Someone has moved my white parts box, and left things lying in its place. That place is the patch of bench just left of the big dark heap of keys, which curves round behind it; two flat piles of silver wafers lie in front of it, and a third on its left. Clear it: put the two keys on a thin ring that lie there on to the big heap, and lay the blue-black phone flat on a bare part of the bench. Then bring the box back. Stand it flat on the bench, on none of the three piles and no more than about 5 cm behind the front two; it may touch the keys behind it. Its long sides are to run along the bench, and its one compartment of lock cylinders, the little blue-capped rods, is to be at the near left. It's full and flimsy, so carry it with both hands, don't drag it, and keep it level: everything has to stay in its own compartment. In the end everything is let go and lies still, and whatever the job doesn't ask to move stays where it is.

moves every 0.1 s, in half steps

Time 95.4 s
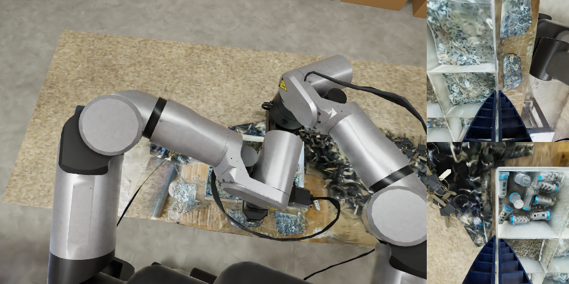C570 R542691323492600500490499400003e573614262 L530691280500600500492500400003e470602293

R499494503
R499494503
R499494503
R499494503
R499496503
R501496502
R501496502
R499496503
R499496503
R501496502
R501496502
R499496503
R510496497503516501498 L489500504500514500498
R521496493503530501498 L479500507500530500498
R519496494500520500498 L485500505500522500498
R517496493500520500498 L485500505500522500498
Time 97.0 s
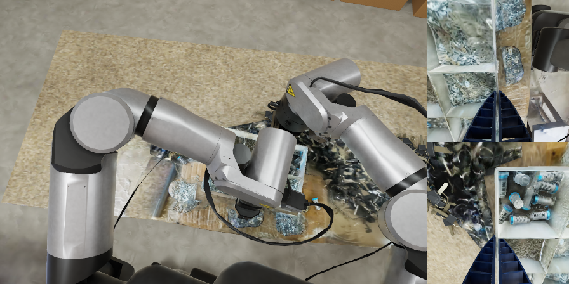C570 R545691321491600502474500404003e578611260 L527690282500600500476500403003e466602294

R521496487500530500498 L478500509500532500498
R518496490500520500498 L485500507500522500498
R516496491502520499498 L486502509500520500498
R519496486502532499498e524472482 L479502513500530500498
R515496489500520500498e515476487 L486502509499522498498
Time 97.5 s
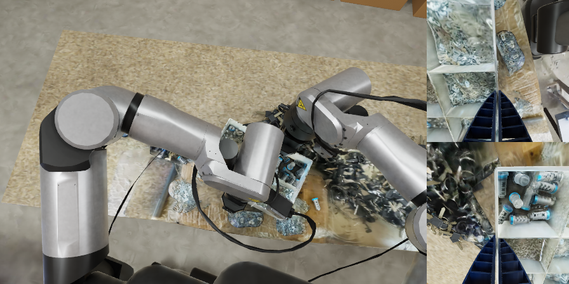C570 R550691318492600504451500413003e585607256 L522690284500600500453500412003e461603295

R515496489499520498498 L488502510499522498498e485492499
R518496484500532500498 L481502514500530500498e482490497
R511494488502522499498 L485500511501520502498
R512496486502520499498 L487500512500522500498
R515496481502530499498e528494483 L483502518500532500497
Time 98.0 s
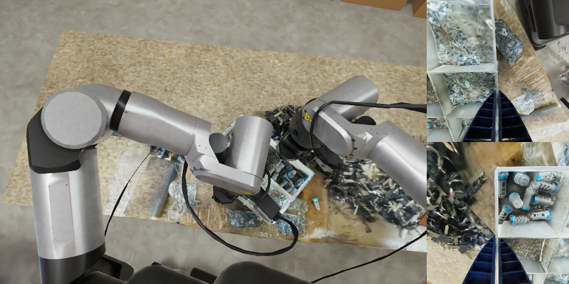C570 R553691314494600506431500427003e589603253 L518690288500600501433500426003e457602295

R510496486500520500498e522502489 L489502512500520500498
R508498485500520500498 L489502512498520501498
R512498479500532500498 L487502519498532501498
R508496487502520499498 L492502513500520500498e491494497
R508494485502520499498 L492502515499520498498e491490497
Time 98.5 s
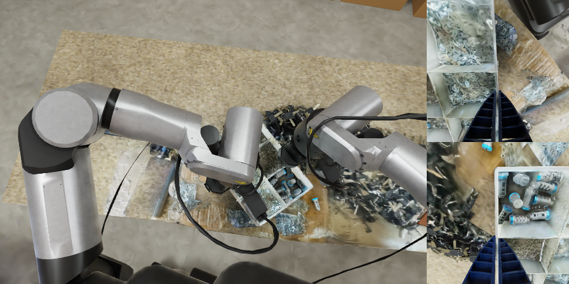C570 R556691310495600507417500444003e594601250 L516691292500600500418500443003e454603295

R508494479500530500499e522500485 L488500523500532500498
R506496486502520499498e520508490 L492500515500520500498
R503498482500522500498 L492502515500520500498
R505498475500532500499 L492502521500532500498
R504496486502520499498 L497502516500520500498
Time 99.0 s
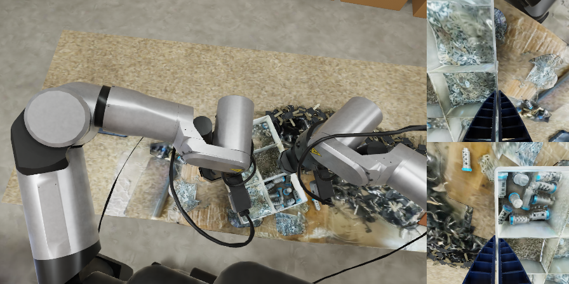C570 R557691304497600508406500467003e598600247 L514690297500600501406500465003e451603295

R503496484502520499498 L497502516498520501498
R502496479500530500498e513500489 L495502525498532501498
R501496485500520500498e513506494 L499502515500520500498e499492496
R499496484500520500498 L499502515500520500498e503490495
R497496476500532500498 L497502524500532500498
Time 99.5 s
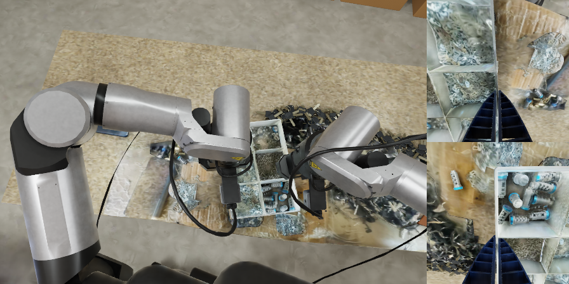C570 R557691299499600508400500490003e600600245 L513690302500600500401500488003e451603295

R499496484502520499498 L499502517500520500498
R497496484502520499498 L501502516498520501498
R495496478502530499498e505502496 L503502524498532501497
R496496487501520497499e506508500 L500504515500520500497
R493498483500520500499 L502504514500520500497e510494497
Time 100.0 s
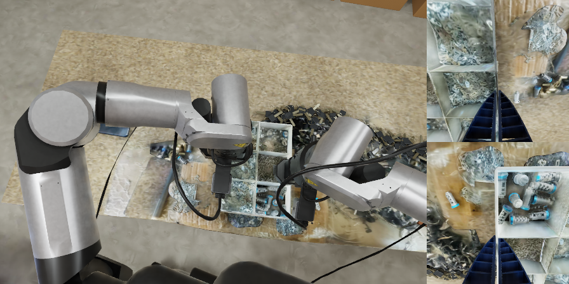C570 R556691295501600509401500513003e600599243 L514690307501600500401501511003e451604296

R490498476500530500499 L505504522500532500498e514494498
R493496485500520500499 L503502516501520502498
R492496488500520500499 L505502517501520502498
R488498481500532500499 L507502523501532502498
R489498485499520498498 L504504513498522501498
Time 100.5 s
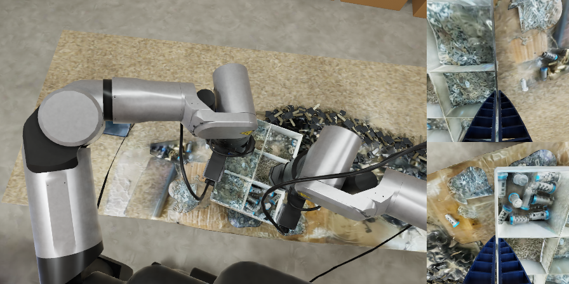C570 R553691290503600508407499536003e599597244 L516690313501600500406500535003e454604296

R489498485499520498499e496506508 L506506513498520501498
R486496481499532498499e494506508 L512504519498530501498e521500500
R488498487500520500498 L506504513499522503498e518494498
R486498488502520499498 L507502515501520502498
R483498485502530499498 L514502519500530500498
